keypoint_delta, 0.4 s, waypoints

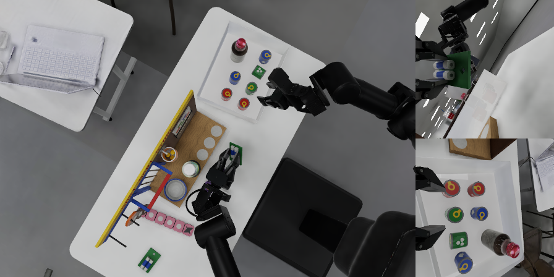R 216 1011 267, -47 82 33, 57 0 82, 54. L 91 996 37, 48 5 88, -78 48 40, 30. Camera 1151, 0 100 9, 100 0 0

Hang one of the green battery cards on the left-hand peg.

R500500500503500504498500497 L499509443453408503413415520
